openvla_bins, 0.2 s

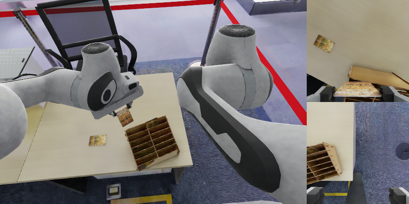R 184 17 560, 5 58 81, 99 -10 1, 78. L -126 30 641, 8 60 79, 83 -48 28, 53. Camera 777, -4 -59 -81

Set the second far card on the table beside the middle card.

128 128 128 128 128 128 255 114 127 136 125 122 112 163
